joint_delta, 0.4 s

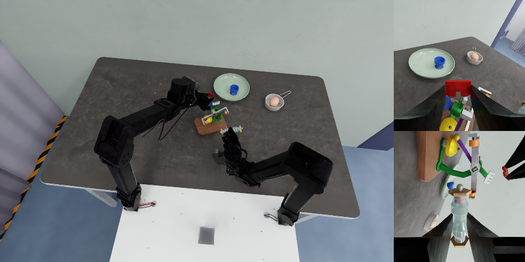R joints 61 96 28 58 57 -103, 307 -76 121, 99 3 -16, 14 37 92, 20. L joints -24 95 66 7 24 -3, 427 33 193, 58 -71 -39, -69 -69 23, 34. Camera -181 40 911, 52 3 -86, 9 -100 1

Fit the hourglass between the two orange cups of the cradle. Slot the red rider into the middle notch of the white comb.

R496516491605494446493 L517550444741636555481
